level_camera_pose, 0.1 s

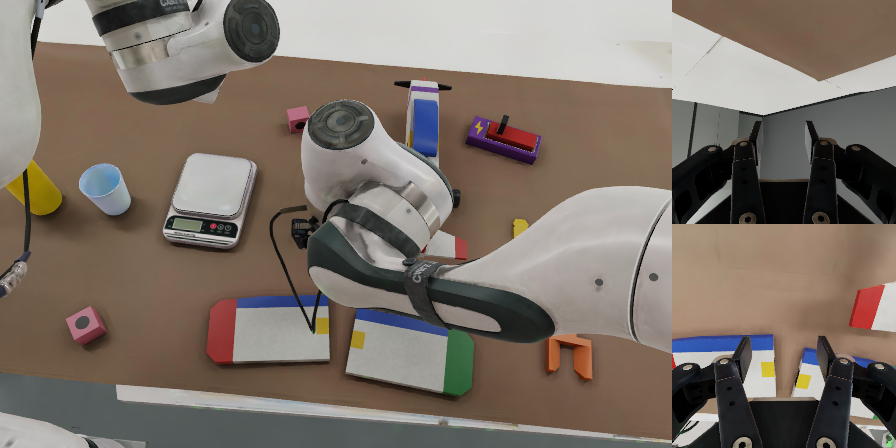R 17 727 362, 1 100 7, 100 -1 1, 60. L -257 548 657, -52 57 64, -78 1 -63, 41. Camera 856, 2 87 49, 100 -2 0
R504682340501600507600499501060 L436637414448557564422501437041

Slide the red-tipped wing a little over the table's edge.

R498694336499599510600500503060 L437637416450558564421499439040
